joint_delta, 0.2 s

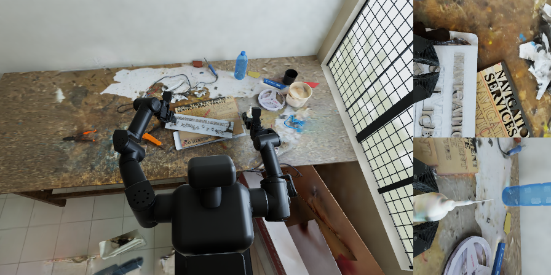R joints -16 -21 8 -98 -33 44 -19, 634 -290 39, 86 -6 -50, -7 -100 0, 41. L joints -73 27 -62 -53 90 72 27, 612 213 30, 31 -7 -95, -22 -98 0, 10. Camera -139 6 1240, 46 -1 -89, -5 -100 -2

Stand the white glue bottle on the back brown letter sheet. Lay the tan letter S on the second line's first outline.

R500500500500500500500489 L499501497500503499500490
